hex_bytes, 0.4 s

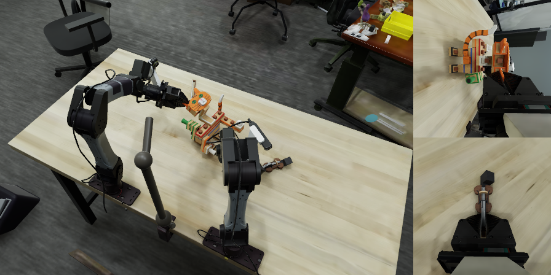R 221 1042 696, 74 64 20, 36 -13 -92, 11. L -77 865 880, 95 29 -8, 27 -94 -21, 5. Camera 1064, 0 78 63, 100 0 0

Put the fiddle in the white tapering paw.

B06812529A0B7315E2FEE800800800800800800FFF
